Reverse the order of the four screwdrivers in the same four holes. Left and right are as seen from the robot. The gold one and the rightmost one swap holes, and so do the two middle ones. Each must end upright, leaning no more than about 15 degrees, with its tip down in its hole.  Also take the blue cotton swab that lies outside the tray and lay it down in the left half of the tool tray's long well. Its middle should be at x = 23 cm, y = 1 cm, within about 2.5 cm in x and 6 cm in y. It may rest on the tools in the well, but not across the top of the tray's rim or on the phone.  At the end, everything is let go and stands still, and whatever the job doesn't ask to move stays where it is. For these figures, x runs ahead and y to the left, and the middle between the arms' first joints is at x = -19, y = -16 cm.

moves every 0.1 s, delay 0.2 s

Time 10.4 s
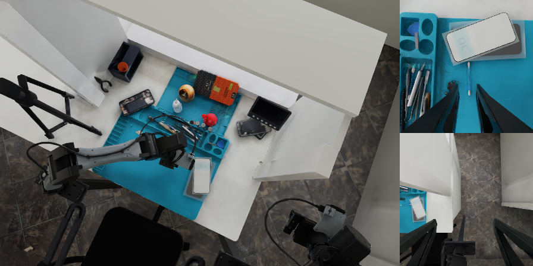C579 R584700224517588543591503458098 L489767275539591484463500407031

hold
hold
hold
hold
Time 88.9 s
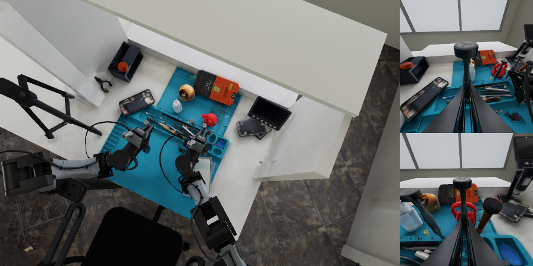C579 R511759306541508591591500459010 L460742307556518581582498444010

R499493501
R499496501
R500497501
R500497501
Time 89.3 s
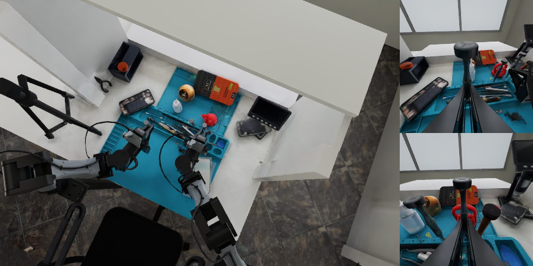C579 R511757306541507591591501459010 L460742307556518581582498444010

R499498501
R499498501
hold
hold
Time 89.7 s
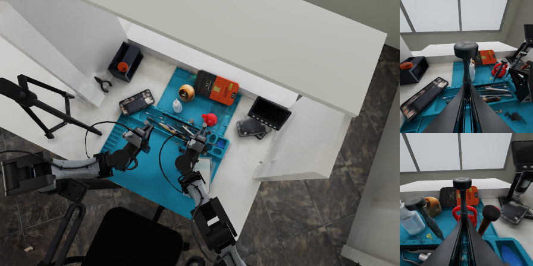C579 R511757306541506591591503459010 L460742307556518581582498444010

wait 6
R500502500
R500503500499499499492
R500505500
R500507500498500499492
R500510499497500498492
R500512499497500498492
R500515499496500498492
R500518499496499498492
R500520498495499497492
R501523498495500497492
R501526497494500497492
R501529497494500497492
R501529497494499497492
R501532497493499496492
R501535497492500496492
R502536496492500496492
R502538496492500496492
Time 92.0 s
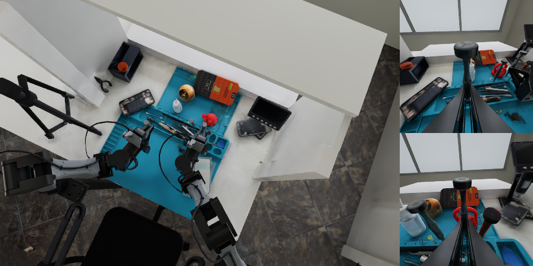C579 R511756307541506591591503459010 L460742307556518581582497444010

R502538496492500496492
R502537496492500496492
R502537496493500496492
R502536496493500496492
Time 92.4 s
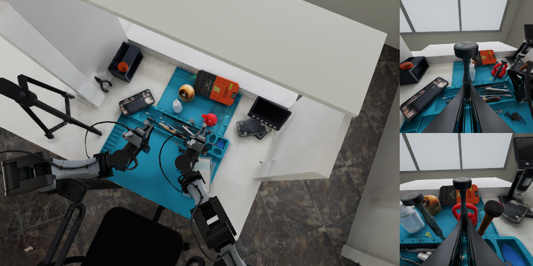C579 R511759306541508591591502459010 L460742307556518581582497444010

R502537495492499496492
R502538495492499495492
R502539494492499495492
R502539494492500495492
